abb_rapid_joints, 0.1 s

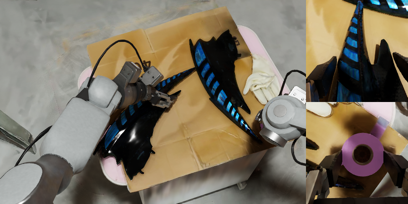R joints -26 24 -38 102 131 12 68, 420 -416 42, 22 -30 -93, -82 -58 -1, 57. L joints 2 -90 60 -30 -52 12 33, 637 -174 36, 23 -67 -70, -93 -37 6, 77. Camera 111 56 1039, 44 -16 -88, -33 -94 0
T_ROB_R: MoveAbsJ [-26.3,24.1,-38.0,101.8,131.3,12.1,67.9], vmax, fine, tool0;
T_ROB_R: g_MoveTo 57.4;
T_ROB_L: MoveAbsJ [1.9,-90.4,59.6,-30.3,-52.2,11.9,33.4], vmax, fine, tool0;
T_ROB_L: g_MoveTo 77.2;

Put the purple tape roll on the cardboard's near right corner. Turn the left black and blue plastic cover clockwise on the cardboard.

T_ROB_R: MoveAbsJ [-26.8,24.8,-38.4,100.7,130.9,12.4,67.3], vmax, fine, tool0;
T_ROB_R: g_MoveTo 39.1;
T_ROB_L: MoveAbsJ [2.2,-91.3,60.1,-28.1,-51.7,10.8,34.4], vmax, fine, tool0;
T_ROB_L: g_MoveTo 59.9;
